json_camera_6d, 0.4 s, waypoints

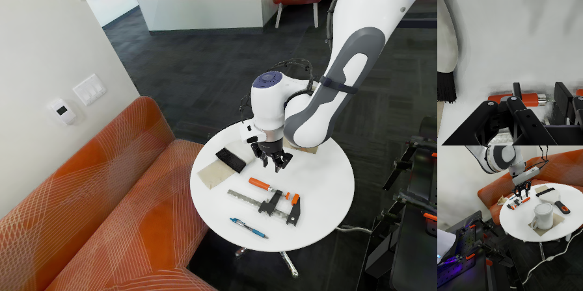R 184 73 768, 20 67 72, 76 35 -54, 43. Camera 718, -20 -66 -72
{"arm": {"position": [0.184, 0.073, 0.768], "rotation": [0.614, -0.655, 0.440, 0.765, 0.354, -0.538], "gripper": 0.043}}

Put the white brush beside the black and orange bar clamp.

{"arm": {"position": [0.178, -0.054, 0.868], "rotation": [0.731, -0.587, 0.347, 0.654, 0.457, -0.604], "gripper": 0.043}}
